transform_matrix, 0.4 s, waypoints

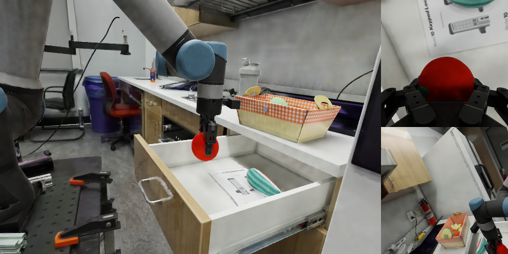R 507 85 151, -1 0 -100, -24 -97 0, 66. Camera 223 -466 388, 37 89 -27, 93 -37 5
matrix: 0.970 -0.242 -0.007 0.507 -0.242 -0.970 0.004 0.085 -0.008 -0.002 -1.000 0.151; gripper: 0.066

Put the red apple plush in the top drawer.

matrix: 0.967 -0.254 -0.005 0.420 -0.254 -0.967 -0.001 0.094 -0.005 0.002 -1.000 0.084; gripper: 0.026
